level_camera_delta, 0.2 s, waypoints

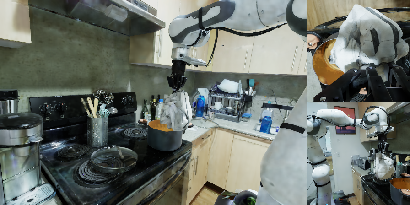R 116 82 766, -3 100 3, -72 -1 -70, 20. Camera 432, 1 17 98, 100 -6 0

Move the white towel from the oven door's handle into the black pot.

R490492593497514496480
